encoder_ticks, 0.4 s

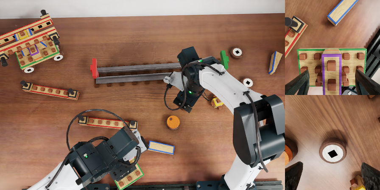R joints 18 110 74 -55 0 -36, 326 -144 62, -1 0 -100, 81 -59 -1, 87. L joints -54 56 42 -60 1 5, 113 93 135, 15 -23 -96, -85 -52 0, 68. Camera 31 29 898, 35 0 -94, -3 -100 -1
2249,3296,2890,1428,2052,1639,87,1437,2689,2524,1368,2056,2109,68

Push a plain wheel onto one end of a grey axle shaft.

2247,3313,2866,1469,2053,1637,87,1440,2720,2498,1415,2059,2115,68
